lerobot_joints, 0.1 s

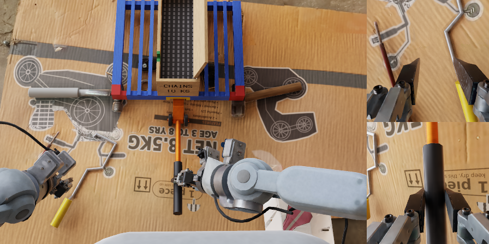R joints -31 50 -64 99 122 -1 30, 239 26 85, 10 51 -85, -19 -83 -52, 23. L joints 15 -17 82 -110 -60 24 -20, 260 307 109, 26 -8 -96, -69 -72 -13, 40. Camera 107 12 1219, 25 0 -97, -1 -100 0
{"right_j1.pos": -30.5, "right_j2.pos": 50.1, "right_j3.pos": -64.4, "right_j4.pos": 99.3, "right_j5.pos": 122.3, "right_j6.pos": -0.6, "right_j7.pos": 29.9, "right_grip.pos": 23, "left_j1.pos": 15.1, "left_j2.pos": -16.8, "left_j3.pos": 82.1, "left_j4.pos": -109.7, "left_j5.pos": -60.3, "left_j6.pos": 24.3, "left_j7.pos": -19.9, "left_grip.pos": 39}

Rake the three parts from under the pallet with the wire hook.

{"right_j1.pos": -30.5, "right_j2.pos": 49.9, "right_j3.pos": -64.3, "right_j4.pos": 99.1, "right_j5.pos": 122.2, "right_j6.pos": -0.6, "right_j7.pos": 29.8, "right_grip.pos": 0, "left_j1.pos": 18.9, "left_j2.pos": -13.7, "left_j3.pos": 83.5, "left_j4.pos": -112.6, "left_j5.pos": -62.5, "left_j6.pos": 19.1, "left_j7.pos": -24.8, "left_grip.pos": 39}
